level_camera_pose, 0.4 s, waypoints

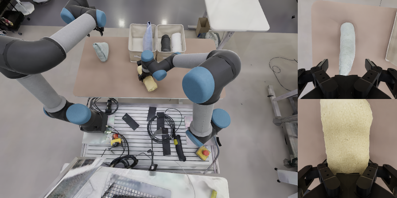R -5 968 535, -1 100 0, 91 0 42, 67. L -380 774 784, 0 100 0, 100 0 8, 85. Camera 1000, 1 94 35, 100 -1 0
R499742384499600500591500542067 L405694446500600500600500508085

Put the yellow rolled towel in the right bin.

R499704384500600500591500542027
